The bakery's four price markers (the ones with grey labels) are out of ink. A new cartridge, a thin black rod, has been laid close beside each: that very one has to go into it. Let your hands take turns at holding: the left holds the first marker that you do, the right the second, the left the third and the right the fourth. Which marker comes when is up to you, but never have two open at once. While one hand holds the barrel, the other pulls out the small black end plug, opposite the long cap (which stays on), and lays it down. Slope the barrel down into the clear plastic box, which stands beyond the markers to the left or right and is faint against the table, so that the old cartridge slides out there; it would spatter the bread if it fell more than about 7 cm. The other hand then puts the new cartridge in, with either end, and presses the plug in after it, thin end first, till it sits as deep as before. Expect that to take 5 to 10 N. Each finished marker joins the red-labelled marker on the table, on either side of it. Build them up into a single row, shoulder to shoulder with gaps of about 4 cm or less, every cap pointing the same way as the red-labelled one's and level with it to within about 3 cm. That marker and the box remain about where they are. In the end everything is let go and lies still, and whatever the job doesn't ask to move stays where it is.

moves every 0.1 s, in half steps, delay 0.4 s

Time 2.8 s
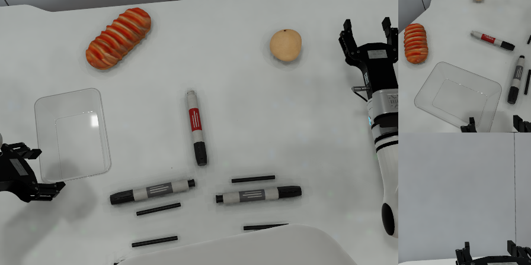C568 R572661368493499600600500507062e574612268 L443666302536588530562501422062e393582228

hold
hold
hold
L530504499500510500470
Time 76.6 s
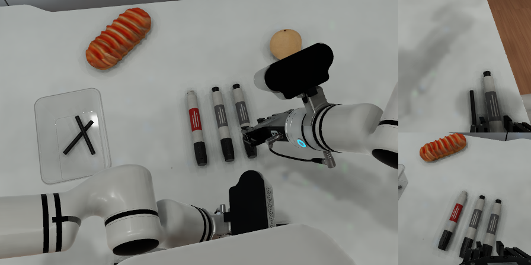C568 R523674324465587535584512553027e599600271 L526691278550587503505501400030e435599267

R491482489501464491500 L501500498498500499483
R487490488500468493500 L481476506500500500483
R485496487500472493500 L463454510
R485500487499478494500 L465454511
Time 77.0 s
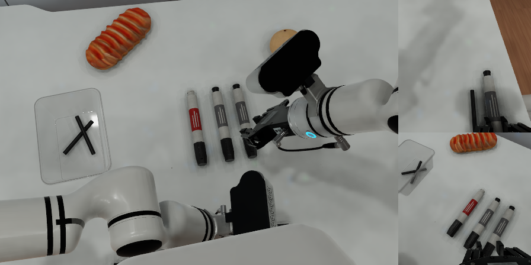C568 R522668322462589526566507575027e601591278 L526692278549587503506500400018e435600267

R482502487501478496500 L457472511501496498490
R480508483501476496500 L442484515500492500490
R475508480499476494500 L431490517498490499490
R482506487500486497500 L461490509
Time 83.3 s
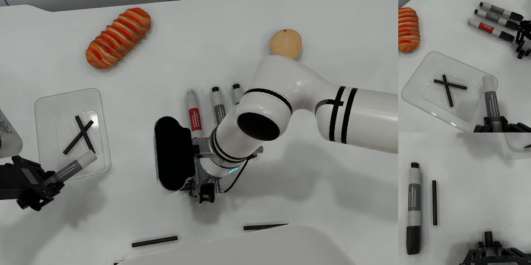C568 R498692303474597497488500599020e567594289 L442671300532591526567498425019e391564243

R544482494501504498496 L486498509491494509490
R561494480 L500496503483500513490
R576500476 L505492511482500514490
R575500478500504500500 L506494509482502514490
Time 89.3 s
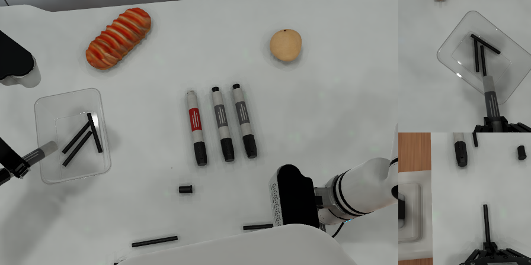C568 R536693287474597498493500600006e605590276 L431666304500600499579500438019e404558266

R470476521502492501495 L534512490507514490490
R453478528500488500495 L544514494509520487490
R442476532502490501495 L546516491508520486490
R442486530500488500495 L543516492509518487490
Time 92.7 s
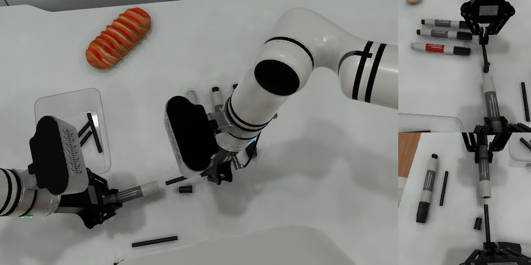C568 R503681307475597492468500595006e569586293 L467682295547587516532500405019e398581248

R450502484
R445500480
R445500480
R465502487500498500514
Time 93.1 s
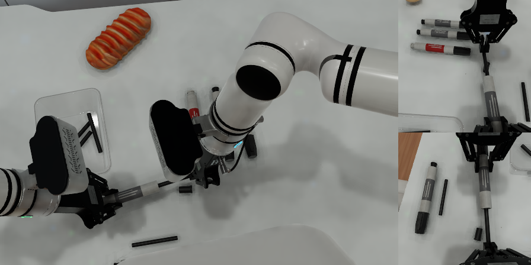C568 R497682305475597491469500595006e564586293 L467682295547587516532500405019e398581248

R486502495500498500509
R500502500501500498506
hold
hold
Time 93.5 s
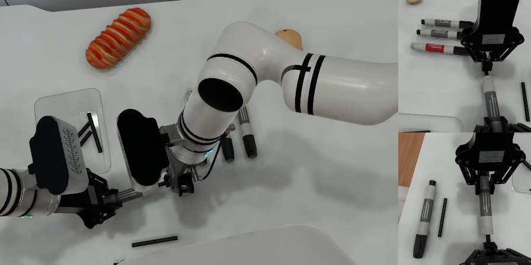C568 R488682302475596491468500595007e556586292 L467682295547587516532500405019e398581248

hold
R525498506500502500508
R543494512500504500508
R547496517501506498505
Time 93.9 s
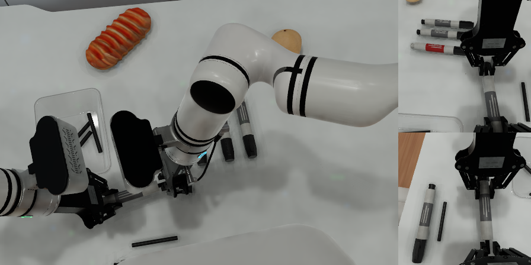C568 R487682302475597492468500595014e555586292 L467682295547587516532500405019e398581248

R539502511500512500500
R532504503500516500500
R529506504500516500500
R520504502502512501500
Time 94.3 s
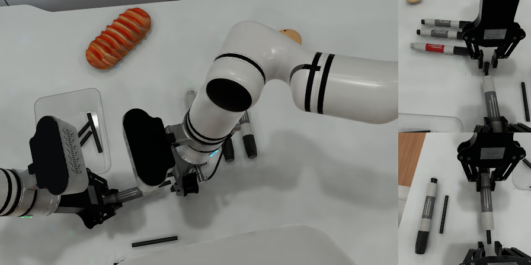C568 R491681303475597492469500595021e560586293 L467682295547587516532500405019e398581248

R516504502500508500500
R512502501500506500500
R513502502500508500500
R516502502500510500500
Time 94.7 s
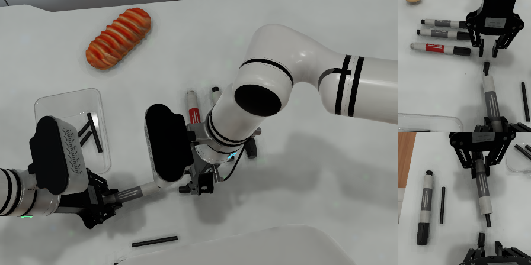C568 R497682303475597494479500598022e567586293 L467682295547587516532500405019e398581248

R519504501500510500500
R514504501502506501500
R507502500
hold
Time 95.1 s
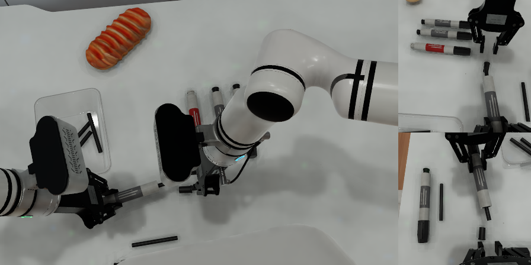C568 R500682303474597496485500599022e570587293 L467682295547587516532500405019e398581248

hold
hold
R484526498500508500500
R469550492500516500500
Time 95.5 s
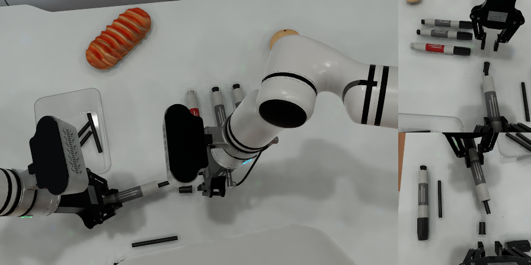C568 R502682303474597497488500599022e572588292 L467682295547587516532500405019e398581248

R473538486498510499500
R485524489
R497522500
R498516499500500500491
R500508497500500500491
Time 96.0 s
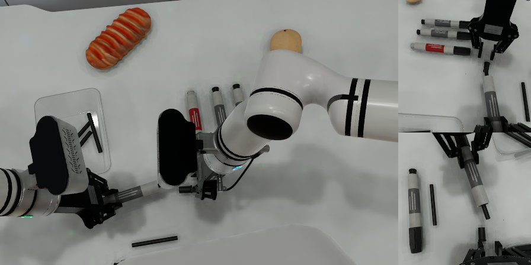C568 R499688303474597499495499600022e569590291 L467682295547587516532500405019e398581248

R498504499500500500481
R500502500500500500486
R500502500500500500489
R501502498500500500489
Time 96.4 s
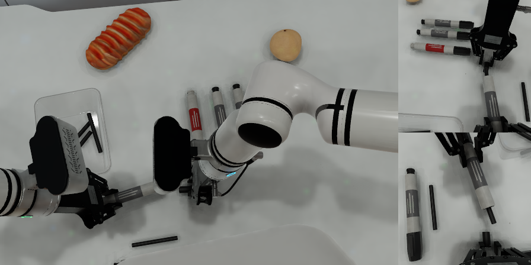C568 R498692303474597499495500600017e567592289 L467682295547587516532500405019e398581248

R501502498500500500489
R502484501499498502490
R503468502499496502490
R503464507500496500490
R501470506
R499474504500496500490
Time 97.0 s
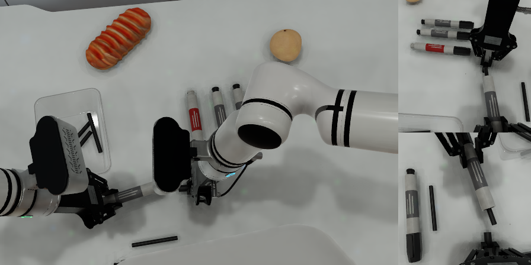C568 R498691303474597499495500600012e567592289 L467682295547587516532500405019e398581248

R498480503
R495484506500486503490
R493486507500476507490
R495488511499480504490
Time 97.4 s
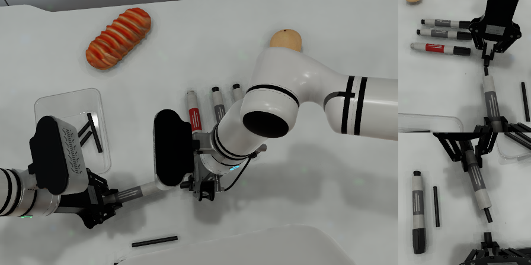C568 R498686303474597498492500600012e568589291 L467682295547587516532500405019e398581248

R495490511498482503490
R491490509499478504490
R495494504499488502490
R496496499
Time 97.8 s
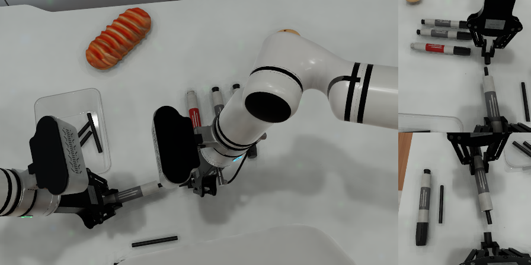C568 R498683304472596494479500598012e569588292 L467682295547587516532500405019e398581248

R496496499
R497496498
R497498500
R497498500
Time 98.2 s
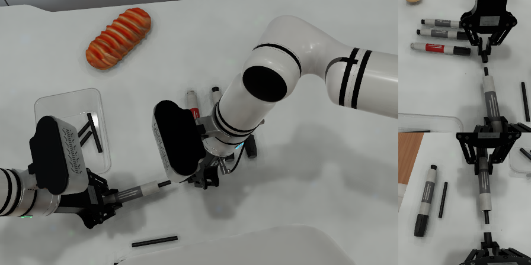C568 R497682305472596491469500595012e567587293 L467682295547587516532500405019e398581248

hold
hold
hold
R485500497
R471500492500502500490
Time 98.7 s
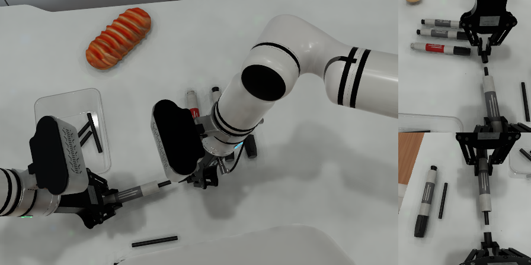C568 R497682305472596491468500595012e567587293 L467682295547587516532500405019e398581248

R464500489
R465502490
R473502493
R477500494
R479500495
R479500495
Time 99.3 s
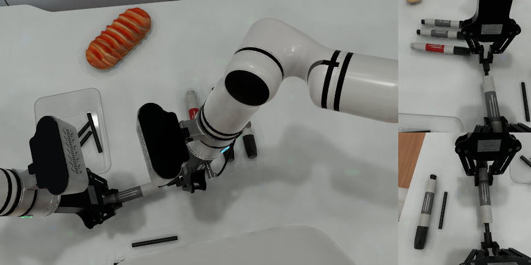C568 R492682303472595490470501595012e562587292 L467682295547587516532500405019e398581248

R481500496
R482500494
R477498494 L503498500
R479498495
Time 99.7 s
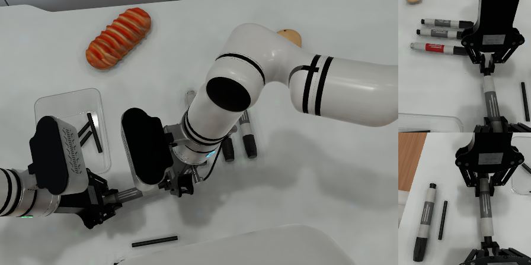C568 R488682302472596491469500595012e558587292 L467682295546587516532500405019e398581248

R477498494 L504498501
R480496493 L507498500
R482496494 L507496500
R484494496 L509496501
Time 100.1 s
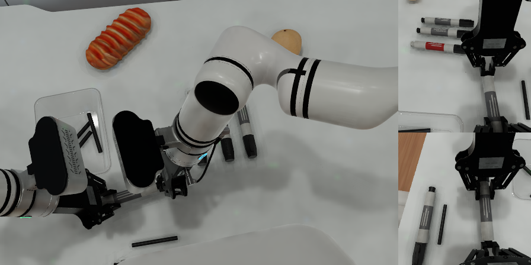C568 R486682302473596491469500595012e555587291 L466682295546587516532500405019e398581248

R484494496 L509496501
R484494496 L509496501
R484494496 L509496501
R484494496 L509496501
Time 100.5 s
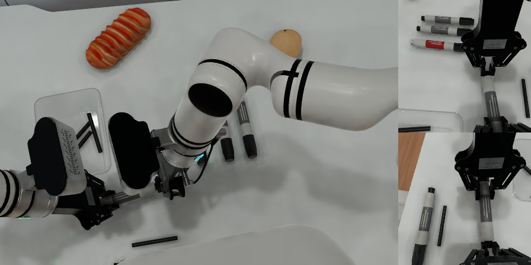C568 R485683301474596491470500595012e554587291 L465683295545588515532500405019e397581248

R484494496 L509496501
R484494496 L509496501
R496494499 L509496501
R508494503 L509496501
R508496503499500504509 L509496501
R505498504
R500498503500502503514
R499500502
R502502501500500500496
R503502502501500498492
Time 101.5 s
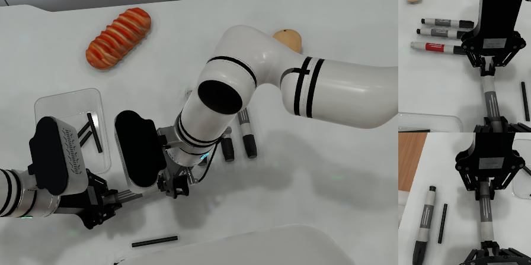C568 R486682302472596491469500595012e557587292 L467682295546587516532500405019e398581248

R503502502501500498495
hold
hold
hold
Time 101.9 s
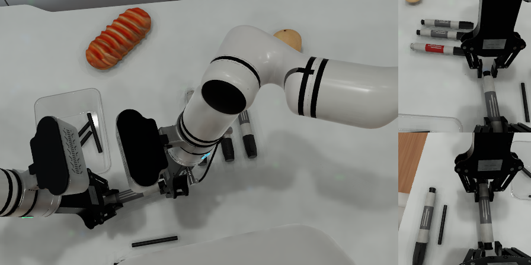C568 R486682302471595491470500595019e558587292 L467682295547587516532500405019e398581248

R500500503500500500509
R502500501500500500509
R500500500500500500506
hold
hold
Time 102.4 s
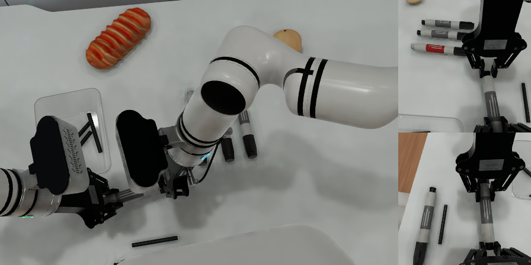C568 R486682302471595491470500595019e557587292 L467682295547587516532500405019e398581248

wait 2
R526486499499502502506
R553474501498502503506
R549484508
R524494478498508506500 L504498508498492496490
R506496440498510513500 L509498514497482493490
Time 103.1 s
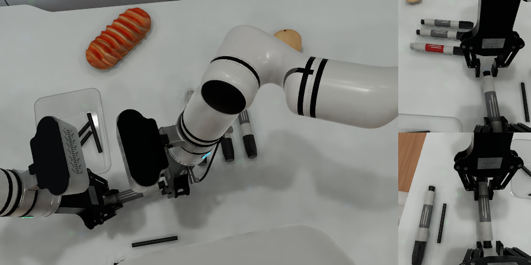C568 R487681302471595491469500595027e559587292 L467682295547587516532500405019e398581248

R510498431498508513500 L512498518499480494490
R508498437498508513500 L513496517498480496490
R505498432497508515500 L516496519496476495490
R505500435497508515500 L518494520499478494490
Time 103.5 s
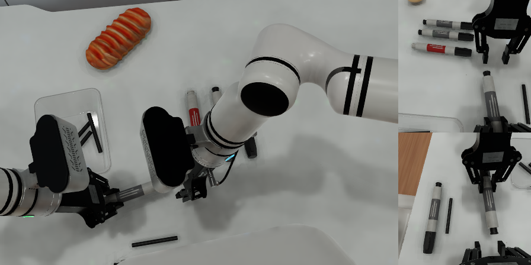C568 R493678298467594491473500596031e570587292 L468682296547586517536499407019e398581248

R504498436498508513500 L521494522497474493490
R504498434496510512500 L523494526496468492490
R502498457497506508500 L523492529497466490490
R502500487 L523492529497466490490
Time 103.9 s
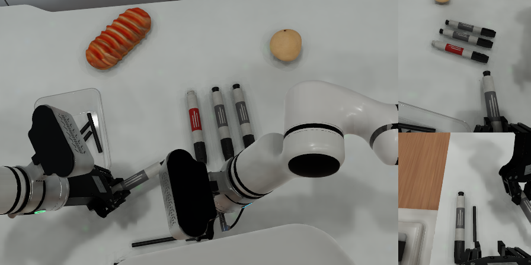C568 R494678284457590492479499598031e581592288 L470681300547585524552495415019e398582248

L522496528496466492490
L522496531496464492490
L522498531496464492490
L521498530496464492490
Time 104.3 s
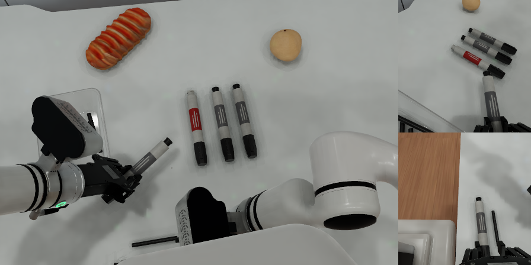C568 R494678274451587492484500599031e587597281 L474680306545583532571488431018e400587247

L521500530496464492490
L521502530496464492490
L521502530496462492490
L518504530496462492490
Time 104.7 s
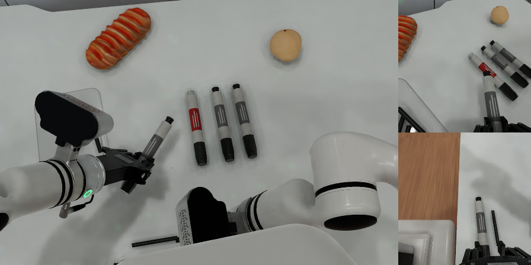C568 R495678274451587492484500599031e588597281 L479679312540582541586481453018e407598243

L518504530496464492490
L516504529494462491490
L516506529494462491490
L516510529493464493490
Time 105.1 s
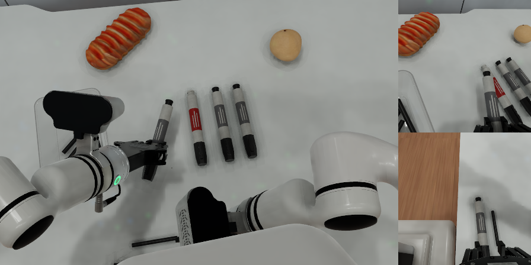C568 R494678274451587492485500599031e588597281 L484679319533581549594474479018e418608240

L510534520495476496490e530504519
L507554510498488499490e507496517
L497550500
L498532499
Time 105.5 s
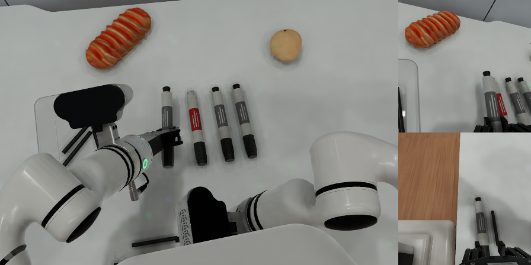C568 R494678274451587492485500599031e588597281 L487680324526581553595468503018e431615239

L500514500500500500514
L498506499500500500510e491494509
L500502500500500500507e489494509
hold
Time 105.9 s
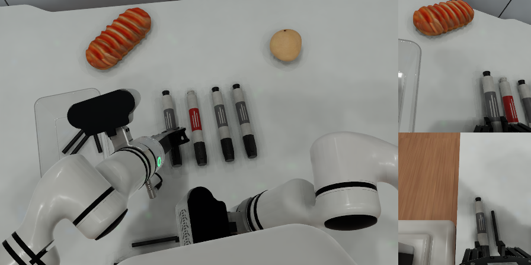C568 R494678274451587492485500599031e588597281 L489688327521581554593466515018e435615242

hold
L497502498
L494488488
L491476481
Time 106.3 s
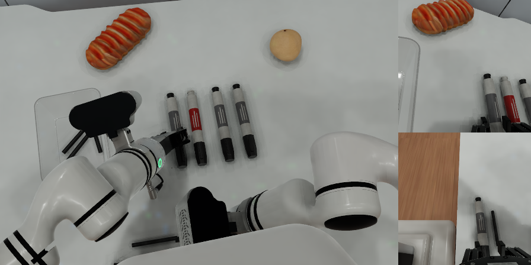C568 R494678274451587492485500599031e588597281 L489689327521581555593466515028e435615243

L493472483
L497480488e473488510
L498486489e472486515
L497486490
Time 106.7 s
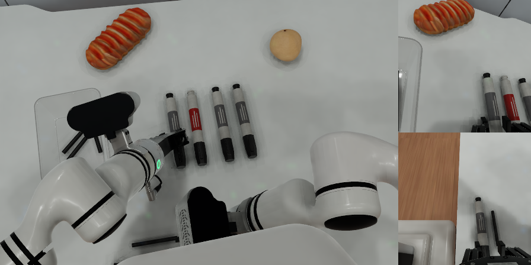C568 R494678274451587492485500599031e588597281 L488688326521581554593466515028e433615242

L499486492
L497488490
L497488490
L497488490e483488510
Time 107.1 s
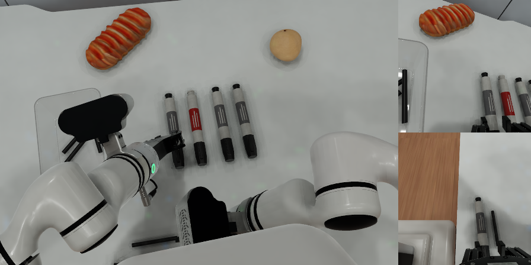C568 R494678274451587492485500599031e588597281 L487684323521581554593466515028e429613243

L497492493e482488514
L501496498
hold
hold
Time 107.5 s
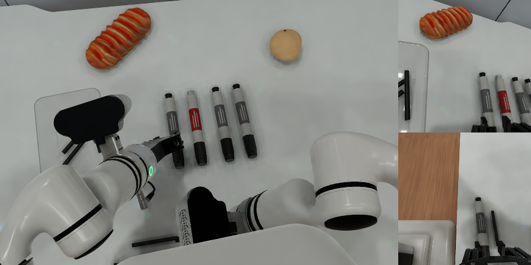C568 R494678274451587492485500599031e588597281 L487681321521581554593466515028e428613242

hold
R486524499 L502496494500512503500
R471550499500498500500 L505494489501524506500
R467558491 L507490487501532508500
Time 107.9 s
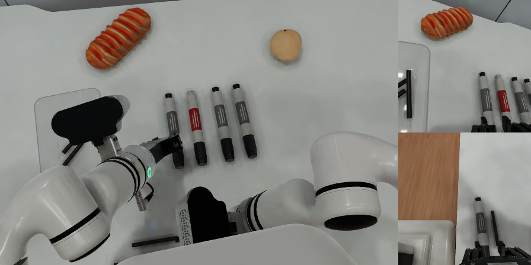C568 R494678274451587492485500599031e587598281 L487680321521581554593466515028e425611244

R464550491 L511488485501536508500
R474536491 L509488487503538510500
R481526492 L508490486503538510500
R489514495499498502488 L508490486500536510500
R498508496500498500488 L508490486500536510500
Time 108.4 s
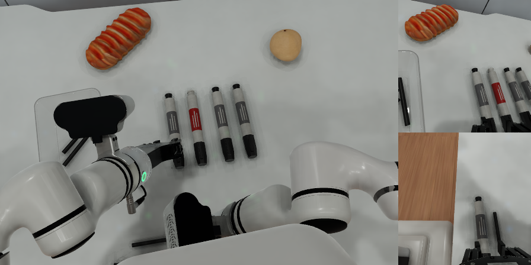C568 R490687274451587492484500599031e582601280 L487679318527582550596471497028e420607247

R502504497500500500473 L509490487501536508500
R502504497500500500479 L508492486501536508500
R501504496498500499482 L506492485502536511500
R502504497498500499483 L505490486502536511500
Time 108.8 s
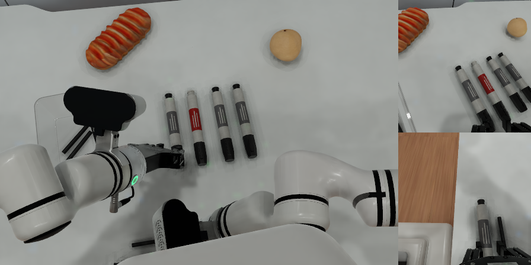C568 R486691274450586492483500599024e579604278 L489678315533584542593478471028e414598254

R521480505498500499483 L507492487501532508500
R537458514 L504494491501530508500e504472522
R535460520501502498490 L504498491501522506500e505484514
R548482525501506498490 L503498492499516504500
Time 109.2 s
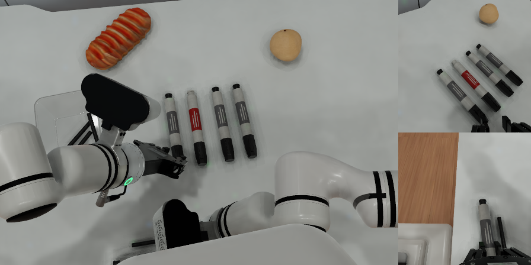C568 R486691274450586492484500599018e579604278 L491676311538586533583485446028e412589262

R561492529501510498490 L503498490500522507500
R573496535500514497490 L504496491503524507500
R544496522500508500490 L502498497502514504500
R545500523500508500490 L501500496499512504500
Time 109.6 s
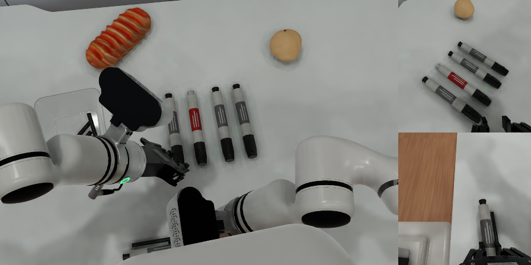C568 R492684276450586492485500599018e585600280 L492675309539588526571489431028e413583266

R554498524500510500490 L501500491501520506500
R571502534500514497490 L504500491501522506500
R546502521498510499490 L502500494499514504500
R546500521500510500490 L502500494501514506500
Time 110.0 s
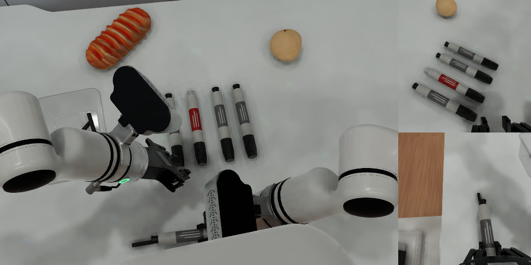C568 R503683282450586496491500600018e595596278 L493674306539590521561492421028e414579270

R555498527500510500490 L503502490501520506500
R571500534498514499490 L504500488501522506500
R547500524498510499490 L502500494499512504500
R548502522500510497490 L504500491501518506500
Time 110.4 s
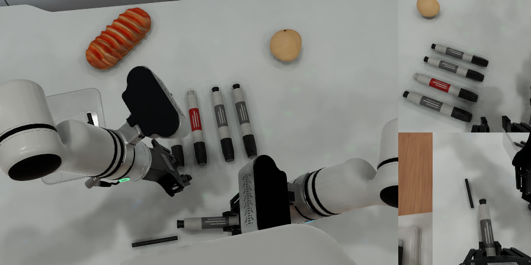C568 R513683287450586499498500600018e603592276 L494674305538591516550494414028e416576272

R553500526500510500490 L506502485501528508500
R548502522500510500490 L507502487501522506500
R525502510498508499490 L508504489501524506500
R503500502 L512506484500532510500
